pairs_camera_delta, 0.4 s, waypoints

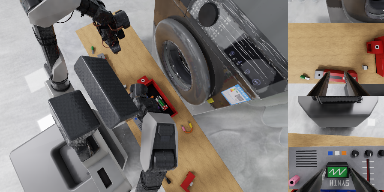R -23 86 742, -1 22 98, -57 -80 18, 43. L -159 -243 749, 0 23 97, 52 83 -20, 24. Camera 1167, 0 -23 -97

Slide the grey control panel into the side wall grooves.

R: position x=+4 y=-2 z=+8 rotation rx=-0.5 ry=+0.6 rz=+0.3 grip=-16 | L: position x=+0 y=+0 z=+0 grip=-1
